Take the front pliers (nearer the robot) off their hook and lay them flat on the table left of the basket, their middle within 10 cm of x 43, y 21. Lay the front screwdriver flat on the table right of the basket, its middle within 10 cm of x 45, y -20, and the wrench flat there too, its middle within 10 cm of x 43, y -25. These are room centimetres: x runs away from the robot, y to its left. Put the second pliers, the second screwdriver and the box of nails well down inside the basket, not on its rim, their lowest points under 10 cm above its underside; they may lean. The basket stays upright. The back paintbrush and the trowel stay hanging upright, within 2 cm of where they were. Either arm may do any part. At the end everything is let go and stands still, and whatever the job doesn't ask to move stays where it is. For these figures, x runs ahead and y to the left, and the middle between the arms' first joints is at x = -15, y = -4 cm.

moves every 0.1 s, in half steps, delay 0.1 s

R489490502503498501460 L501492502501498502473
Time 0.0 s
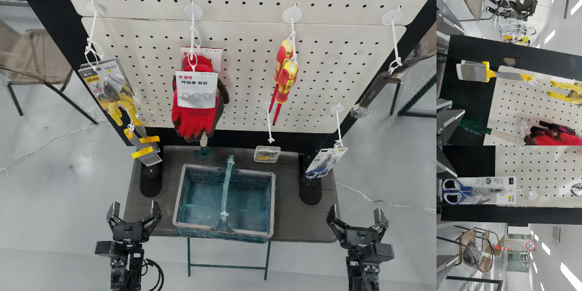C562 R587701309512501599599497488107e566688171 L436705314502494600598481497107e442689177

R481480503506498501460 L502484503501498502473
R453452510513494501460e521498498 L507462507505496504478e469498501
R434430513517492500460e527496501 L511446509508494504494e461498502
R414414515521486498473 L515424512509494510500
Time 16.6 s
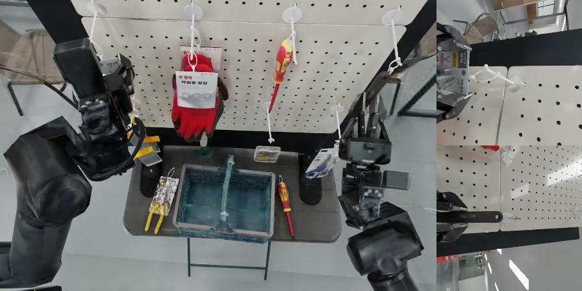C562 R569622337511455589599501488019e592666210 L439612349471526592595500530067e417640243

R501490497 L499486498
R502486492 L499480491
R504484488 L496478483
R502486482 L499480469
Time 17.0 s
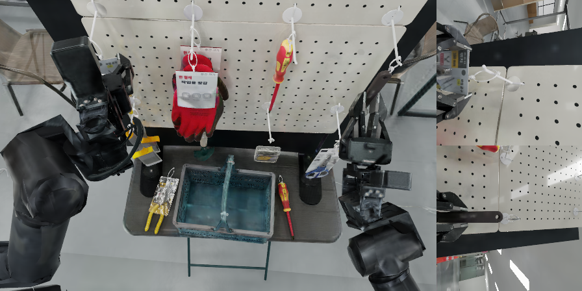C562 R569621336511455589599501489019e593666209 L439611347472527592596500529067e417640243

R502492477 L499484462
R500492468 L497488463e508520494
R500494461 L495488465e512518497
R500494457 L501488451502504499490
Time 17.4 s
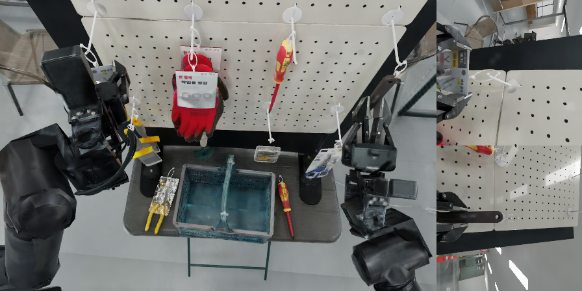C562 R568619331511455589599501488019e596666206 L438608341471526592596501530067e417642242

R500496454 L500488440502510499490
R503496464 L493488447502508499490
R500498476 L489492462
R502500489 L494496480
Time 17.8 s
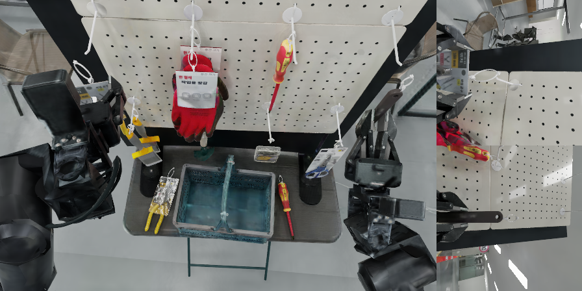C562 R568618324511455589599501488019e599667201 L439606331477526594597500524067e416645240

R502500496 L496496493
R504500499 L496496498
R503500498 L496496498
L496496498
L496496498
hold
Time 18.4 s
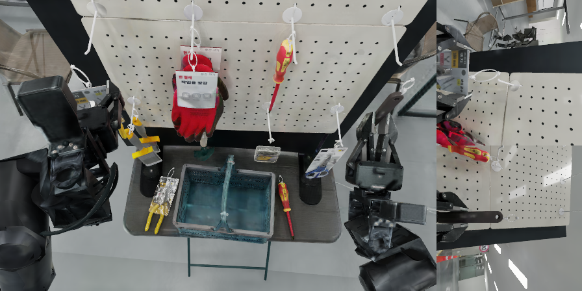C562 R568618323511455589599501488019e600667200 L439606329477526594597500524067e416646240

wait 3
R501510494496500501490 L504516495499502498490
R501522487490500499490 L509532492496502498490
R502548470481498501490 L522572483490502492490
R501570456472496502490 L533602473487502487490
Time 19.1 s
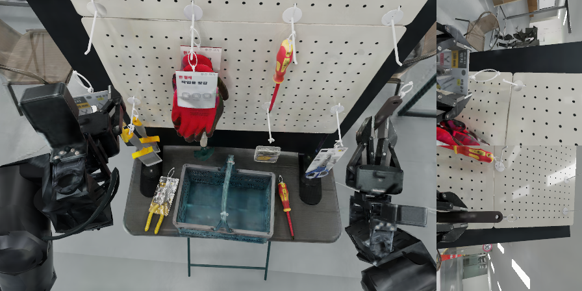C562 R568621321511460591599501488019e602666197 L439610327477528593597499524067e415649238

R500598440462494501490 L542632469483504482490
R500612432458494502490 L544644468481504479490e508580440
R501622437457494500490e535492426 L544652475478502474490e516574441
R501626444457494500490e526492434 L545654484473498470490
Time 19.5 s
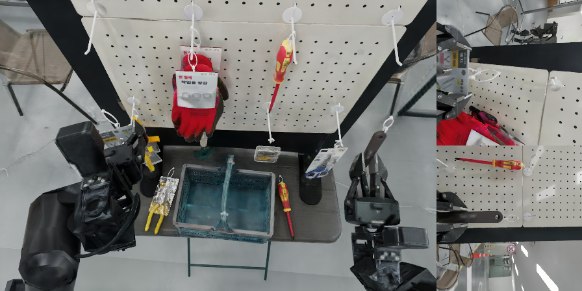C562 R569640310508486599600500492019e610665185 L446633322483539590596488524067e418662229

R503632457457494500490 L545654496467494462490
R504634466458492499490 L546652508465492456490
R504636481460492498490 L545650513464490454490
R507638488462492497490 L545648513464488454490e529524478
